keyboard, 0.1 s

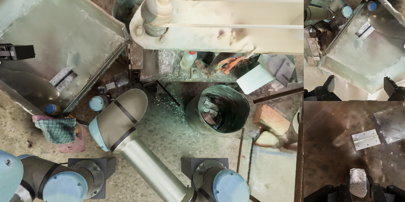R -277 1314 277, -2 95 31, 100 0 6, 31. L -323 446 212, -1 87 49, -100 0 -1, 88. Camera 1351, 2 98 19, 100 -2 0

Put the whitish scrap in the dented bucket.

R> d12 r17 s9 e3 x10
